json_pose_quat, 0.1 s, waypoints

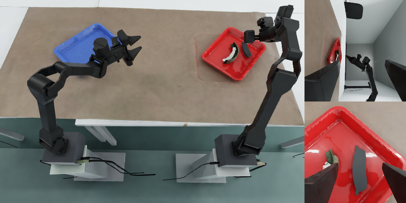R 573 -559 106, 55 6 -83, 9 -100 -1, 63. L 451 58 193, 56 -83 1, 0 1 100, 64. Camera -158 -8 835, 43 0 -90, 1 -100 1
{"right": {"position": [0.573, -0.559, 0.106], "rotation": [0.017, -0.956, -0.041, -0.289], "gripper": 0.063}, "left": {"position": [0.451, 0.058, 0.193], "rotation": [0.678, 0.673, 0.208, 0.207], "gripper": 0.064}}

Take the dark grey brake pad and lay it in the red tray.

{"right": {"position": [0.573, -0.559, 0.112], "rotation": [0.017, -0.955, -0.040, -0.293], "gripper": 0.064}, "left": {"rotation": [0.678, 0.674, 0.209, 0.206]}}
